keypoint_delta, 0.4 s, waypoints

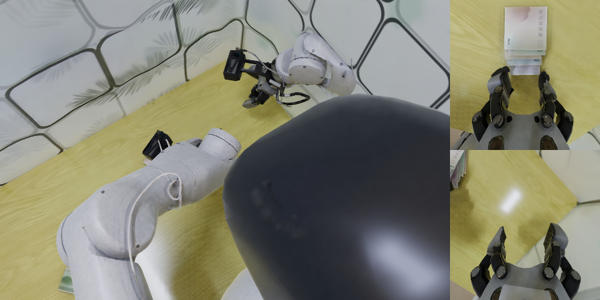R 65 952 515, -49 86 13, 25 0 97, 83. L -100 1010 318, -32 93 19, 50 0 86, 55. Camera 1049, 0 94 35, 100 0 0

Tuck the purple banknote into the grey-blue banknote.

R500500500499500495501500504 L491499506496500498501500505
